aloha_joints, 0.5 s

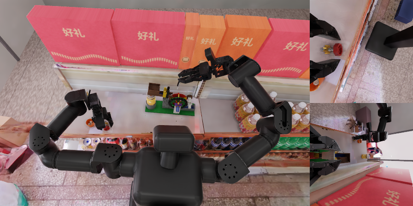R joints -106 -54 76 -96 -72 39 60, 477 -54 328, 1 87 -49, 100 -1 -1, 25. L joints -76 91 -78 -110 2 -48 -88, 282 385 32, -12 -5 -99, -39 92 0, 54. Camera -167 46 1088, 53 3 -85, 8 -100 1
[-1.327, 1.589, -1.369, -1.926, 0.030, -0.833, -1.542, 0.52, -1.842, -0.945, 1.323, -1.668, -1.262, 0.677, 1.048, 0.24]

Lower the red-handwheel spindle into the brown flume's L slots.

[-1.318, 1.589, -1.379, -1.928, 0.009, -0.834, -1.519, 0.52, -1.842, -0.945, 1.323, -1.668, -1.262, 0.677, 1.048, 0.14]
